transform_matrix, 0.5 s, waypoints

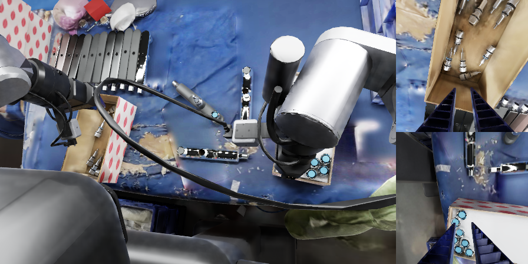R 221 -208 124, -15 22 -96, 99 -5 -17, 28. L 349 280 95, 0 0 -100, -17 98 0, 27. Camera 143 -204 707, 21 30 -93, 6 -96 -29
right matrix: 0.082 0.985 -0.152 0.221 0.974 -0.047 0.220 -0.208 0.210 -0.166 -0.964 0.124; gripper: 0.028
left matrix: -0.985 -0.174 -0.001 0.349 -0.174 0.985 -0.004 0.280 0.002 -0.004 -1.000 0.095; gripper: 0.027

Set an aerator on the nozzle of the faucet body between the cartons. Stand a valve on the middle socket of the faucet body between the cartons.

right matrix: 0.082 0.985 -0.155 0.215 0.974 -0.046 0.222 -0.200 0.211 -0.169 -0.963 0.092
left matrix: -0.983 -0.183 -0.002 0.342 -0.183 0.983 -0.004 0.280 0.003 -0.003 -1.000 0.019
